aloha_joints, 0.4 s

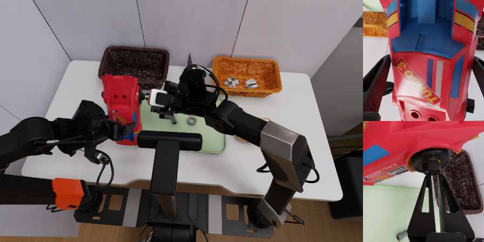R joints 55 103 -89 5 13 -41, 260 91 274, 34 88 -34, 83 -11 55, 6. L joints -58 68 -69 45 26 147, 197 177 224, 68 -31 -67, 27 95 -16, 90. Camera -109 -34 799, 49 3 -87, 8 -100 1
[-1.008, 1.183, -1.199, 0.777, 0.454, 2.560, 0.96, 0.955, 1.795, -1.549, 0.093, 0.223, -0.723, 0.07]

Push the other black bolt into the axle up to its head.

[-1.009, 1.183, -1.200, 0.773, 0.453, 2.561, 0.53, 0.910, 1.749, -1.501, 0.129, 0.269, -0.770, 0.50]
